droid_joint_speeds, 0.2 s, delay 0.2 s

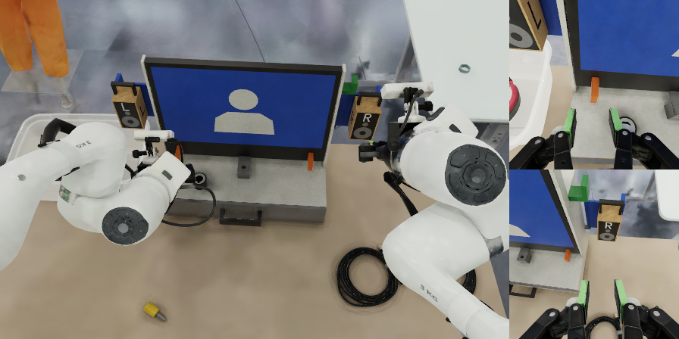R joints 28 -24 -14 -136 -26 153 29, 565 -279 329, 70 6 -72, 10 -100 1, 30. L joints -7 7 -13 -123 96 164 -109, 637 157 147, 80 -2 -60, 3 -100 8, 41. Camera 24 -54 1009, 58 2 -82, 3 -100 0

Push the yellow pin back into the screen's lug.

[0.15, 0.31, -0.19, 0.36, 0.21, 0.14, -0.33, 0.65, 0.01, -0.26, -0.01, -0.26, -0.47, 0.08, -0.04, 0.52]
